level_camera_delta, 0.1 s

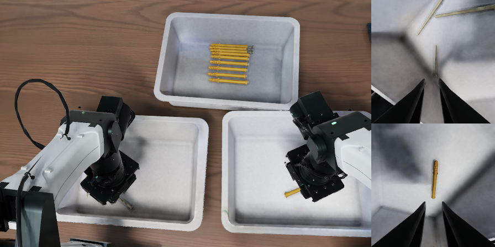R 160 812 192, -12 99 -7, 41 -1 -91, 29. L -223 810 179, -8 97 -22, 59 23 77, 26. Camera 873, -9 92 38, 100 10 0

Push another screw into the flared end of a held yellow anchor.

R502514499499505499501 L499513499500500500499
